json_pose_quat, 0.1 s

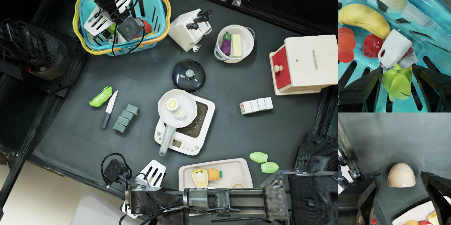R -236 21 23, 0 0 -100, 98 -18 0, 60. L 161 298 71, 1 -2 -100, -94 34 -2, 45. Camera -108 14 706, 14 5 -99, 37 -93 1
{"right": {"position": [-0.236, 0.021, 0.023], "rotation": [0.002, -0.770, -0.638, 0.001], "gripper": 0.060}, "left": {"position": [0.161, 0.298, 0.071], "rotation": [0.001, 0.574, -0.819, 0.011], "gripper": 0.045}}

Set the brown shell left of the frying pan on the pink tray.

{"right": {"rotation": [0.000, -0.770, -0.638, 0.002], "gripper": 0.019}, "left": {"position": [0.157, 0.302, 0.067], "rotation": [0.002, 0.571, -0.821, 0.004], "gripper": 0.060}}
